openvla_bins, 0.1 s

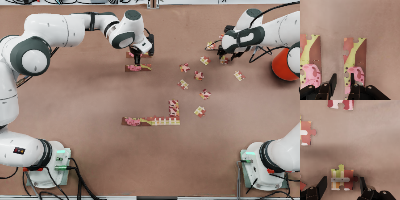R 453 -249 1174, 2 36 93, 99 13 -7, 66. L -70 -226 1162, 2 40 92, 2 92 -40, 30. Camera 1038, -2 -35 -94

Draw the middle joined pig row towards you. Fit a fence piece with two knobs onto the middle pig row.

129 129 129 128 128 128 187 128 130 130 128 128 128 86
